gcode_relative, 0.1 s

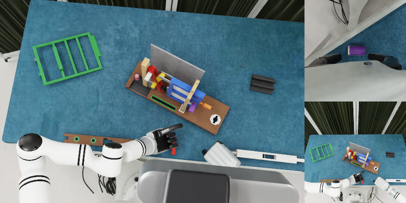R 245 -214 43, 8 -5 -100, 55 83 0, 45, tips -9 69 134, -8 135 140, -15 90 84, -33 89 79, -52 94 76. L 338 -75 129, 55 -82 13, 8 -10 -99, 24, tips -7 69 135, -5 117 141, 6 84 87, 23 85 82, 42 91 79. Camera 202 15 1118, 21 2 -98, 10 -99 0

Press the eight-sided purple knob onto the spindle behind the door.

T1 G91 G1 X0.0 Y0.0 Z0.0 A0.0 B0.0 C0.0 S50.8
T2 G91 G1 X6.4 Y-1.7 Z1.6 A0.7 B1.0 C2.5 S31.6
